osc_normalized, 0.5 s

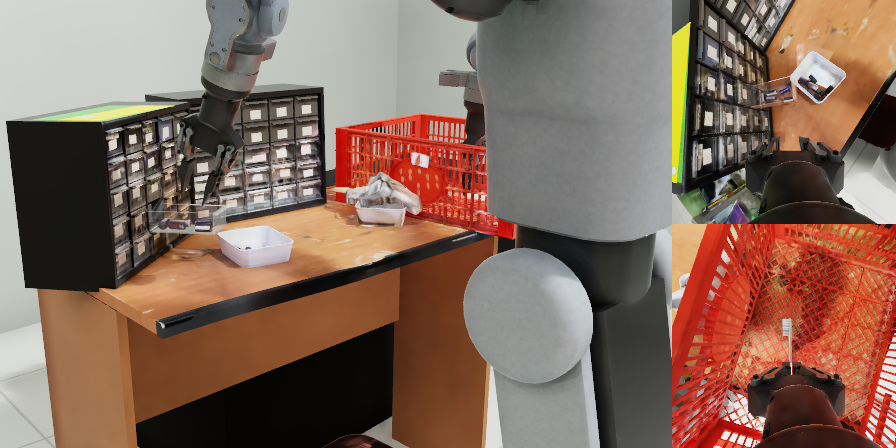R 523 -471 42, 12 4 -99, 38 -93 1, 5. L 527 181 146, 41 7 -91, -79 -46 -39, 34. Camera -415 769 412, 70 -65 -28, -68 -73 0

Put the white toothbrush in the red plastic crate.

[0.001, 0.005, -0.085, 0.009, 0.024, -0.016, 1.00, 0.000, 0.000, 0.000, 0.000, 0.000, 0.000, 0.33]
